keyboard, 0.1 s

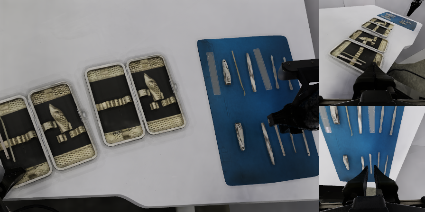R 433 802 278, 0 100 1, 98 0 20, 15. L -53 834 166, 60 60 53, 72 -11 -68, 0. Camera 851, 21 92 34, 97 -22 0

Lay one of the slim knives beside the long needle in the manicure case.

R> d3 f1
